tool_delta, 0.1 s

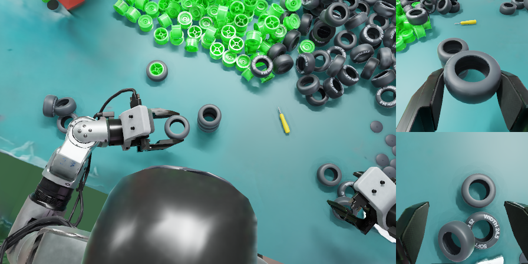R 287 648 25, -40 81 42, 74 1 68, 71. L -43 629 143, 92 35 15, 14 3 -99, 46. Camera 722, 0 98 21, 100 0 0

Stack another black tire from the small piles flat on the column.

R485503495499496502501 L508505511497506501490
